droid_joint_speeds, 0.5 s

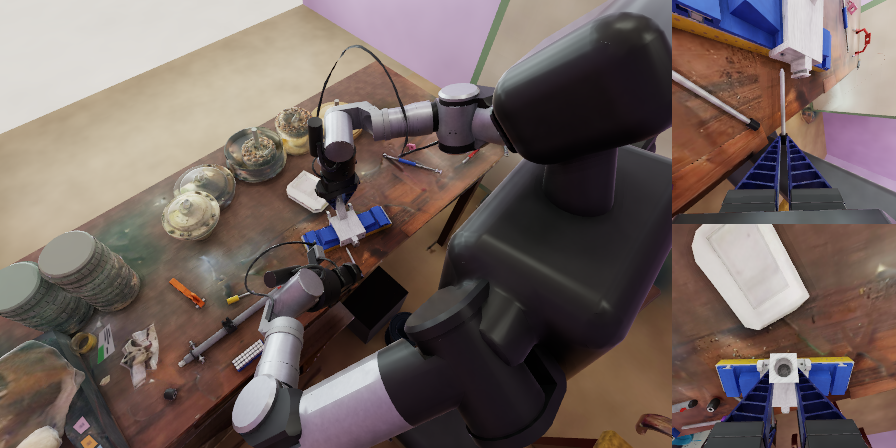R joints -79 -19 65 -49 -72 79 -22, 451 -52 69, 5 -1 -100, -37 -93 -1, 28. L joints -32 56 -57 -97 103 41 91, 267 63 33, -1 -73 -68, -28 -65 71, 11. Camera 49 386 910, 37 -39 -85, -72 -69 0

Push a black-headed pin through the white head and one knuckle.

[0.00, 0.00, 0.00, 0.00, 0.00, 0.00, 0.00, 1.00, -0.06, -0.02, 0.00, 0.02, 0.00, 0.02, -0.08, 1.00]
